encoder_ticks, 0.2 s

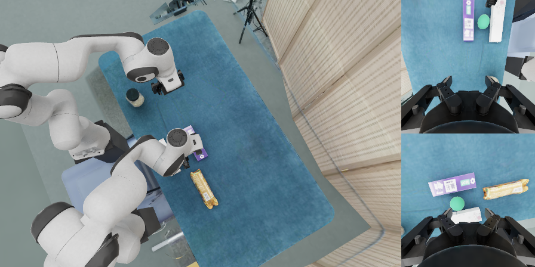R joints 46 -5 -18 -150 -3 145 -7, 382 -48 141, 0 -1 -100, -14 -99 1, 85. L joints -9 -16 7 -141 3 125 37, 445 233 261, 0 0 -100, -100 -7 0, 85. Camera 366 -264 1318, 11 23 -97, 91 -42 0
2566,1996,1842,346,2017,3698,1970,85,1943,1871,2128,448,2077,3471,2470,85

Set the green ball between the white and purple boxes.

done
